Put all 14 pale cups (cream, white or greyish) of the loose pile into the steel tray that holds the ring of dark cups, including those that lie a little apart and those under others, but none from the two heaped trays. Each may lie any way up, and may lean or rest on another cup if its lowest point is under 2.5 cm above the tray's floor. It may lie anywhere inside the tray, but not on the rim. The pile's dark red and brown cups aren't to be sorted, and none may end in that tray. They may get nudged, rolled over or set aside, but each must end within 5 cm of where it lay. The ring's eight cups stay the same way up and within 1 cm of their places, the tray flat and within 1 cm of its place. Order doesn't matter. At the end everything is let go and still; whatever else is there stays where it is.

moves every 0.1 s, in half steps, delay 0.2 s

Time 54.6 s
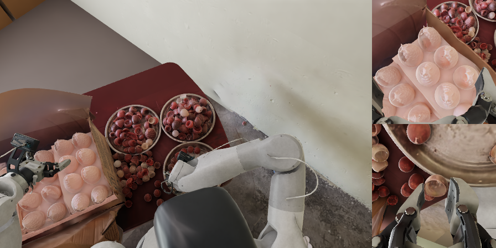C566 R487778307479597508588522459028e568678310 L391711321521559578596504472126e382720210

R522516504502504494490
R511526504501504496490
R509530503
R507526505501502496490
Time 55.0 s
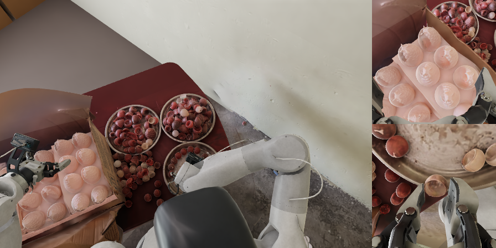C566 R495780307485598510587518455028e571677309 L391711321521559578596504472126e382720210

R505522504
R503516503501502496490
R503514503
R503514503
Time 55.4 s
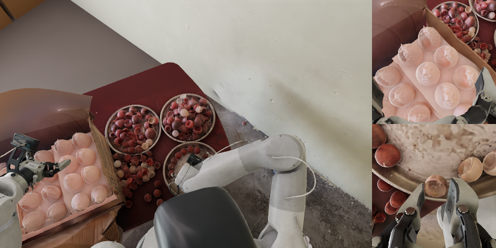C566 R496785307487599511587517454028e569679310 L391711321521559578596504472126e382720210

R503514503
R503512503501502498490
R501508503
R502504501
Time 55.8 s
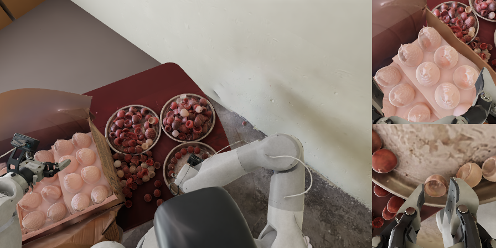C566 R496787308488599511587516453028e568680311 L391711321521559578596504472126e382720210

R500502500
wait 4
R500502500500500500514
R499502502500500500507
R499500502500500500505
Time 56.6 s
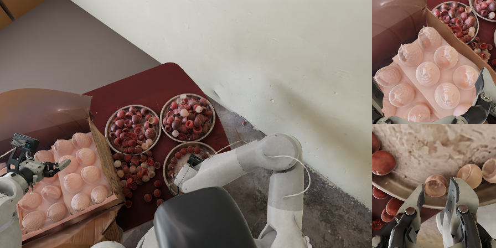C566 R497788308489599512587516453029e567681311 L391711321521559578596504472126e382720210

hold
hold
hold
R490470498503506503500
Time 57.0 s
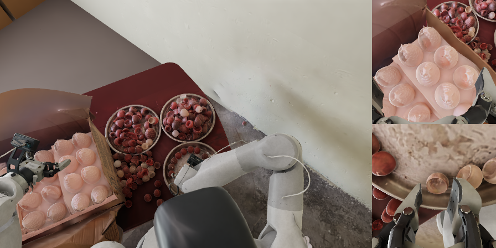C566 R496788308489599512587516453035e567680311 L391711321521559578596504472126e382720210

R480438497506512507500
R456448505514518514500
R439476514519524518500
R436496511517528517500e459532513
R435498510515528516500e458546516
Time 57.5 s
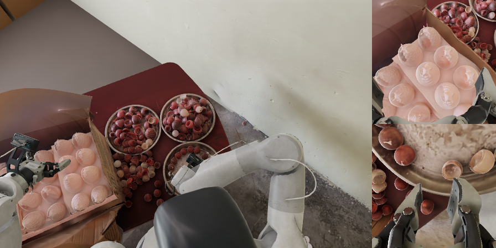C566 R491780309484597520579525445035e566677309 L391711321521559578596504472126e382720210

R431500507515528518500
R431500509517528519500
R458500504509516510500e469538508
R464500504508512507500e478542509
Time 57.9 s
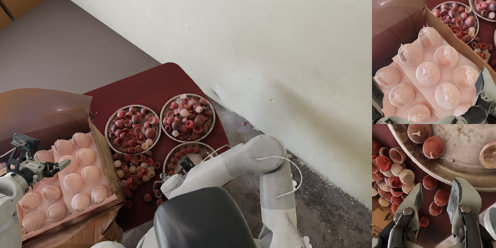C566 R478780312479591536562541433035e556684311 L391711321521559578596504472126e382720210

R461500507509516512500
R458500504509516512500
R475500504506510507500
R480502503504508506500
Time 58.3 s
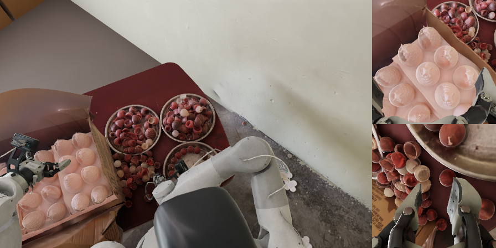C566 R470780314477586545551550430035e549690312 L391711321521559578596504472126e382720210

R483504506506510507500
R483504506507510505500
R487504506505508504500
R487504506503506503500e489514500
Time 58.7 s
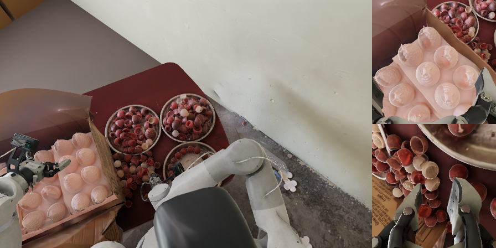C566 R466780315476583550544555429035e545692311 L391711321521559578596504472126e382720210

R490504505503506503500
R489504502503506503500
R488502504503506503500
R494502504
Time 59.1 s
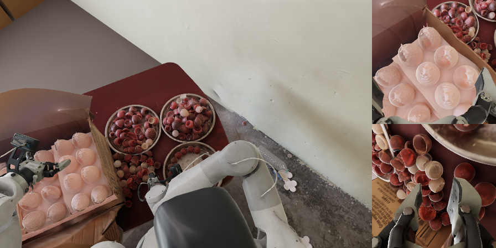C566 R464781316477581554539558429035e542694310 L391711321521559578596504472126e382720210

hold
hold
hold
hold
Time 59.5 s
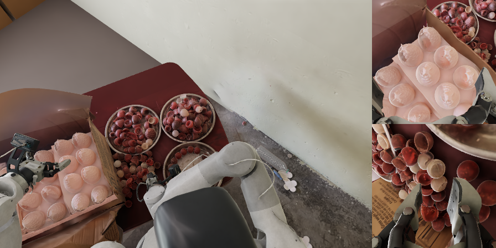C566 R462781316477580555537559429035e540695310 L391711321521559578596504472126e382720210

R497516509
R493526519
R495530519
R494524515
R497520509
R498510506
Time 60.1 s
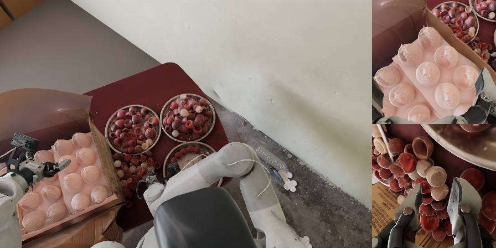C566 R462785319477580555537560429035e539697310 L391711321521559578596504472126e382720210

R498508506
R495508507
R495510507
R496510505e503520503
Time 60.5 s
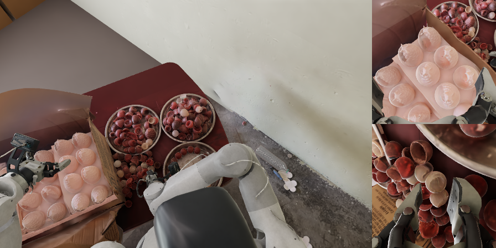C566 R461787321477580555537559429035e539699310 L391711321521559578596504472126e382720210

R496512505e505522504
R499510504
R499504502
hold
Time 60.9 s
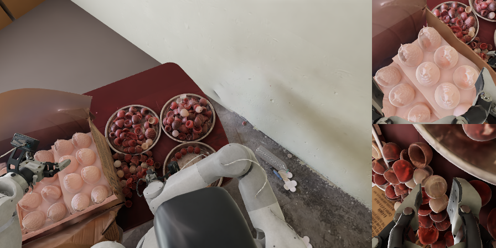C566 R460789322477580555537560429035e539701311 L391711321521559578596504472126e382720210

hold
hold
hold
R502502501500500500466
R502502501500500500466
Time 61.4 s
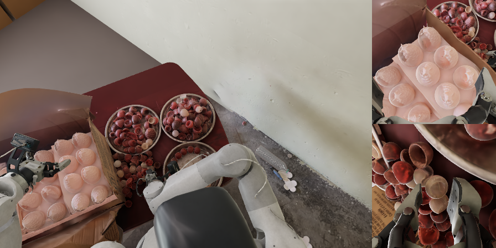C566 R460789322477580555537560429035e539702311 L391711321521559578596504472126e382720210

R503504497500500500476
R503504499500500500476
R503504499500500500476
R512470474
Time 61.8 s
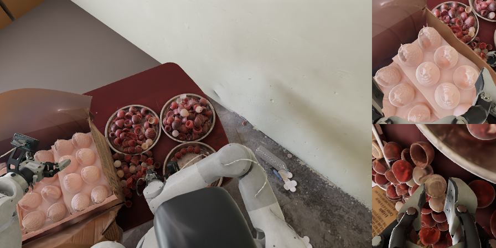C566 R460789323476580556536560429025e539701311 L391711321521559578596504472126e382720210

R520436450
R506444462
R494474487
R496494501
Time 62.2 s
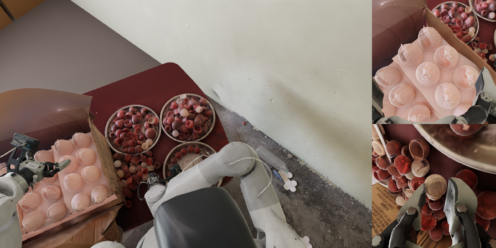C566 R463783317478580555537559429025e541698311 L391711321521559578596504472126e382720210

R497494501
R497494501
R496494501
R496496501
R497496501
hold
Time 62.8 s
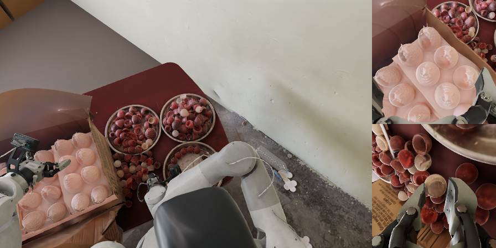C566 R463782316477580555537560429025e541697311 L391711321521559578596504472126e382720210

hold
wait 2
R527488491494496498490
R551474483488492498490
R548476486489492500490
